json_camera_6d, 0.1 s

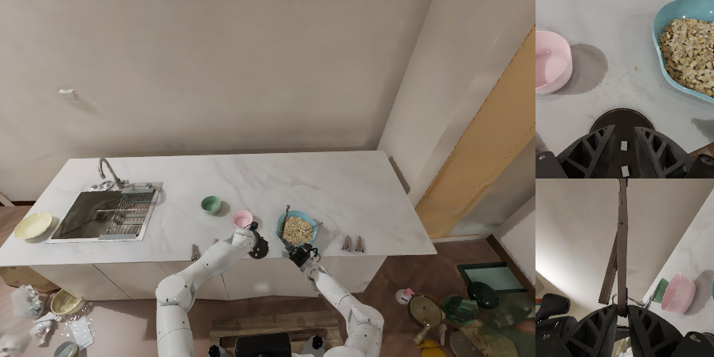R 70 295 1262, -68 -65 33, 15 31 94, 7. L -51 303 1290, 22 17 96, 94 23 -26, 16. Camera 1250, -2 -69 -72
{"right": {"position": [0.070, 0.295, 1.262], "rotation": [0.717, -0.687, 0.114, 0.153, 0.315, 0.937], "gripper": 0.007}, "left": {"position": [-0.051, 0.303, 1.290], "rotation": [0.267, -0.958, 0.105, 0.938, 0.233, -0.257], "gripper": 0.016}}

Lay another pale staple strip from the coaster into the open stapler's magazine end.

{"right": {"position": [0.073, 0.296, 1.262], "rotation": [0.728, -0.678, 0.103, 0.156, 0.310, 0.938], "gripper": 0.000}, "left": {"position": [-0.056, 0.331, 1.302], "rotation": [0.282, -0.950, 0.132, 0.935, 0.242, -0.259], "gripper": 0.015}}
